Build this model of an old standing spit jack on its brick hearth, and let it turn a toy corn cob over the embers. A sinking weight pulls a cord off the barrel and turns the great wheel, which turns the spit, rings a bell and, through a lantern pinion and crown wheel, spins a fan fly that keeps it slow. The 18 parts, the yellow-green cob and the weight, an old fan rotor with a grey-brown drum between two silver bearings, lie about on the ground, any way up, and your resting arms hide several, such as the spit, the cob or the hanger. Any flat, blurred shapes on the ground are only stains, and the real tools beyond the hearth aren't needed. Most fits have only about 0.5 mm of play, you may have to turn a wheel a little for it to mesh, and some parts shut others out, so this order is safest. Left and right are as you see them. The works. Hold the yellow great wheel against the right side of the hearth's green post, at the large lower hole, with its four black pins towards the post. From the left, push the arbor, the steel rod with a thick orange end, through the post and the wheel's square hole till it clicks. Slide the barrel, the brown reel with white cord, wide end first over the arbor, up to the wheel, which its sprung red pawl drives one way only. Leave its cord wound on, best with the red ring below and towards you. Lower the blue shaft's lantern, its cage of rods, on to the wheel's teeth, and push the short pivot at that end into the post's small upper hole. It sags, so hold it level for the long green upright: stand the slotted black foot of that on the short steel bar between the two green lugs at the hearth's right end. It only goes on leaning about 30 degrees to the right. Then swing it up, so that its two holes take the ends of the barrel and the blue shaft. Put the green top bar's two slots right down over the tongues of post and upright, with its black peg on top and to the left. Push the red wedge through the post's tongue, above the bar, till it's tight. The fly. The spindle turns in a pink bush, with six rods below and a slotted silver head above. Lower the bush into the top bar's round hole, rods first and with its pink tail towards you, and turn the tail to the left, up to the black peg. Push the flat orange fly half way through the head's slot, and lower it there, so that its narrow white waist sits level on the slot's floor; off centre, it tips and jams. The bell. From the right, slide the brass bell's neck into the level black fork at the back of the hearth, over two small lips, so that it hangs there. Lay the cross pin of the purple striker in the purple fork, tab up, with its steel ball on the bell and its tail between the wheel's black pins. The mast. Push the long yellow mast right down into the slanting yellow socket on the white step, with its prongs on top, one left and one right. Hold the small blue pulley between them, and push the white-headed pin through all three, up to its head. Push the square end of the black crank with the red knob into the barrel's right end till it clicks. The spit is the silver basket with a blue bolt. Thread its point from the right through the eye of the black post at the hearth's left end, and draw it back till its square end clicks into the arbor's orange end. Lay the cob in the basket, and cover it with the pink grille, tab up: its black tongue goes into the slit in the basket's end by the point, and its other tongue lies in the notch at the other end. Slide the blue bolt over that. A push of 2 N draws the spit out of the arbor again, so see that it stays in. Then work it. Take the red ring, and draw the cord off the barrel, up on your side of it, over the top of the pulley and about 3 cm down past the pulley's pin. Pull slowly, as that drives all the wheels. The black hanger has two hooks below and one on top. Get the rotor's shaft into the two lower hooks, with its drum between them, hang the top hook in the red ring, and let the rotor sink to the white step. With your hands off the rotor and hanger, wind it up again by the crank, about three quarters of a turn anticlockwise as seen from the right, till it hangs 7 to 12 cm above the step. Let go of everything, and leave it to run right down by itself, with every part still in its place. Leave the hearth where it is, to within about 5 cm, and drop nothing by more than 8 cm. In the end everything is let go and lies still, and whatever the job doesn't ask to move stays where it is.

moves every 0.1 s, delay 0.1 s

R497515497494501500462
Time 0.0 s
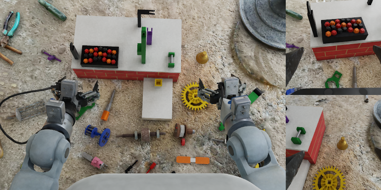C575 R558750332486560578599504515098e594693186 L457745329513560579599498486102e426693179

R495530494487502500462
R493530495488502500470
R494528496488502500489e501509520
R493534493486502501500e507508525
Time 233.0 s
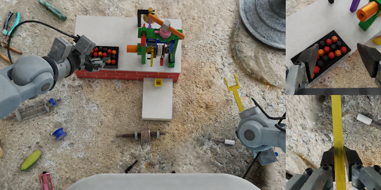C575 R589769295524594525409531473014e638639257 L472746348543575550580494440060e378649253

R479494513506496501490 L494504489499493500500
R475492520510496501490 L488506489500489500500
R467491523511495503490 L487509483499488500500
R478494513506497502490 L494505487499493500500
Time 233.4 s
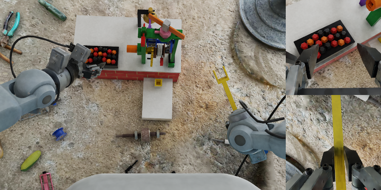C575 R579766303520590539410533471014e635642261 L467749342534576555588494453060e376650249

R478494513507498502490 L494505488499493500500e498506489
R472492517510497502490 L488507487500489500500e498507488
R465490519511496503490 L487510482499488500500
R476494511506498503490e494512504 L493506487499493500500
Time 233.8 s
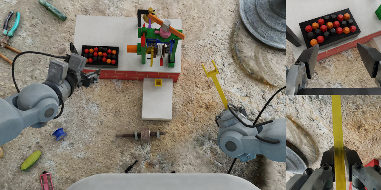C575 R571763310517585550410534472014e632646264 L462752338526577558593494465060e376652246

R477494511507499503490e494513503 L493506487499492500500
R472491515510498503490 L488509485499489501500
R465490517511498504490 L487512480499488501500
R477494510507499503490 L493507486499493500500
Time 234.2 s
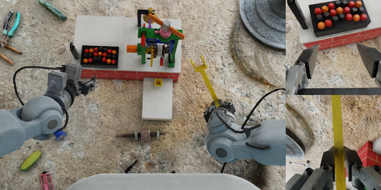C575 R559759317512578562409534475014e628652267 L457756332516578560598495480060e376654243

R477494510507499503490 L494508485499493499500
R473491513510500504490 L488509485499489500500
R465489515511500506490 L486514478498487501500
R479495507506500504490 L494507486499493500500
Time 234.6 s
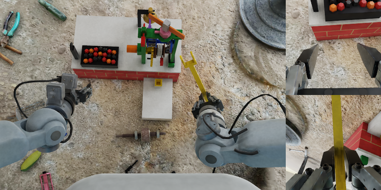C575 R550755321508570571408532479014e623657270 L452760327508579561600496493060e376656241

R479494508507500504490e491518498 L493509484499492500500
R473491511511501505490e486525498 L486511482500487500500
R469492509511502506490 L488514477498488500500e503513489
R471493508511502507490 L487516475498488500500e504513488
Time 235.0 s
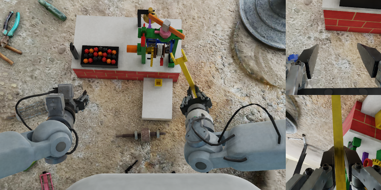C575 R540752326504560580406529483014e618664270 L448765320499580560600496507060e377659239

R471492509512503507490 L484516476499485500500
R475494506509503506490e485527491 L486515477499488501500
R477497504509503507490e486529484 L486516477498488501500
R479499504510504508490 L483517475498486501500
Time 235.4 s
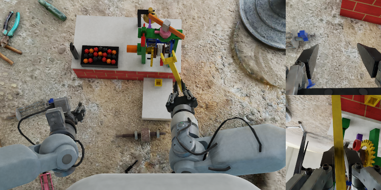C575 R530748329502547588403521491014e611674269 L442771311487581558597497526060e379664236

R480501502509504507490 L484517476499487501500
R482503502509504507490e483529479 L484517476499488501500
R484505501509505508490e484532471 L484517476499487501500
R488510498507505508490 L485516477498488501500
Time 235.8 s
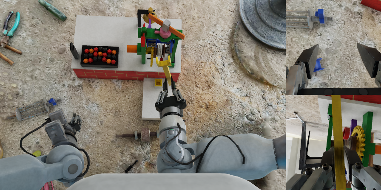C575 R522747330502534594401511498014e605683263 L435778301476582553590498544060e381669233

R493507499504503505490 L491510487499493500500e503508488
R495505500503503503490e491517478 L491508490500494500500e503507487
R494503500504503504490e491519472 L491508489500493500500
R494507497503503504490 L492508488499493501500
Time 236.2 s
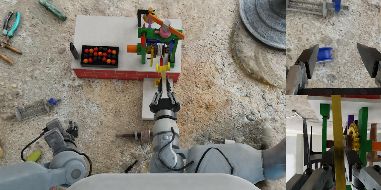C575 R519749330503527596400505502014e601691256 L432782295471582549585499552060e383672230

R496506498503503503490 L493506492499495501500
R496503499502502503490e492513478 L494504494500496500500
R497503499502502503490e494513473 L494503494500496500500e502505487
R500505498501503502490 L495504494500496500500e503506486
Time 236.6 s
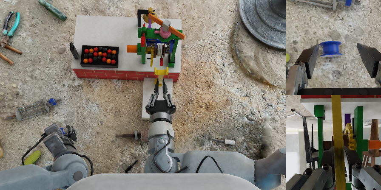C575 R518750330505523597400501505014e597696248 L429784292468583546582500558060e384674228

R497504499501502502490 L495504494500496500500
R496501500502501503490e493509481 L495503495500497501500
R498501500501501502490e494509477 L496502497
R501504498 L498501499e502503492
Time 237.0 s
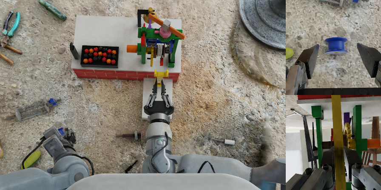C575 R517751330505522598400499506014e596698243 L428786290466583545580500560060e385675225

Le501503492
hold
hold
hold
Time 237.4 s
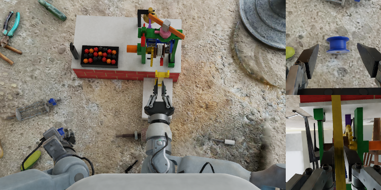C575 R517751330506522597400498506014e595699240 L428786290465583545579501561060e385676223

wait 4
R500503500
R500506501
R501506501
R502506501e497504488
